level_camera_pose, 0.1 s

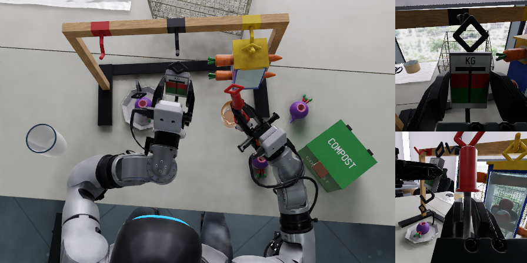R 80 717 238, -63 -24 74, 77 -9 63, 8. L -41 685 272, 15 -1 99, 99 4 -15, 46. Camera 927, 0 97 25, 100 0 0
R520679309437476574577491563008 L490671318515499599599504485046

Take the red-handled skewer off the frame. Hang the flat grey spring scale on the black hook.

R521680310438476575578492562000 L491667318513495599599500487000
